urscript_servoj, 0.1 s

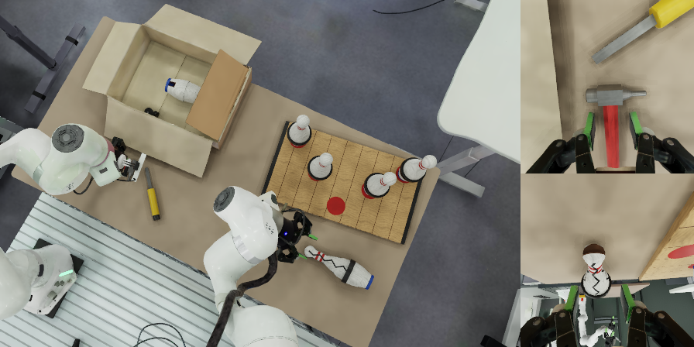R joints 3 2 32 -128 -36 99 -35, 418 -296 83, -1 -69 -73, 100 -4 3, 50. L joints -24 -15 10 -155 4 141 66, 388 316 16, 0 0 -100, -99 -16 0, 43. Camera 372 -188 1262, 15 9 -99, 44 -90 -1
servoj([0.0573, 0.0409, 0.5563, -2.2375, -0.6324, 1.7239, -0.6112]) # right
rq_move(100) # right
servoj([-0.4140, -0.2678, 0.1756, -2.7015, 0.0664, 2.4620, 1.1477]) # left
rq_move(124) # left

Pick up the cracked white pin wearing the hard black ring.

servoj([0.0577, 0.0439, 0.5566, -2.2430, -0.6345, 1.7086, -0.6426]) # right
rq_move(112) # right
rq_move(126) # left
